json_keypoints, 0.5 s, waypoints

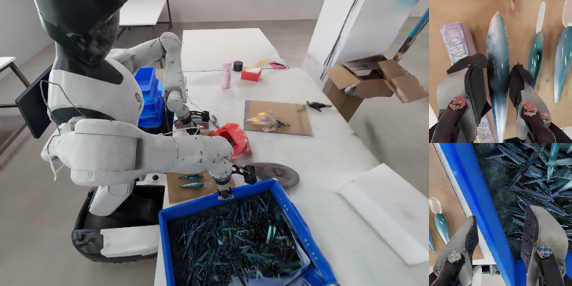R 450 -268 192, 17 -1 -99, -2 -100 0, 40. L 325 145 119, 34 -7 -94, 2 -100 8, 18. Camera 378 -634 885, 5 68 -73, 100 -7 0
{"right": {"points": [430.4, -266.9, 310.4, 451.0, -237.8, 191.9, 449.7, -297.9, 192.2]}, "left": {"points": [283.7, 153.8, 231.0, 325.1, 126.1, 120.2, 324.5, 164.5, 117.1]}}

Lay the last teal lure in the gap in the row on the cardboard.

{"right": {"points": [430.4, -266.9, 310.2, 450.9, -237.2, 191.7, 449.6, -298.2, 191.9]}, "left": {"points": [265.7, 10.0, 184.8, 307.2, -14.2, 74.4, 307.4, 5.6, 71.9]}}
